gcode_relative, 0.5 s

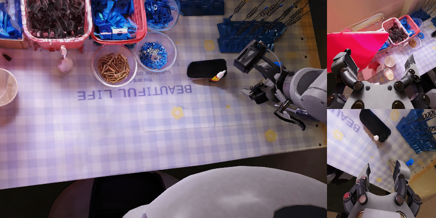R 337 -222 132, 30 12 -95, 71 -69 14, 63. L 353 443 349, 76 -31 -57, -39 -92 -2, 121. Camera 141 202 846, 17 -25 -95, -3 -97 25

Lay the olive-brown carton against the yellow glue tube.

T1 G91 G1 X5.8 Y-18.1 Z10.1 A-12.8 B14.3 C7.1 S62.9
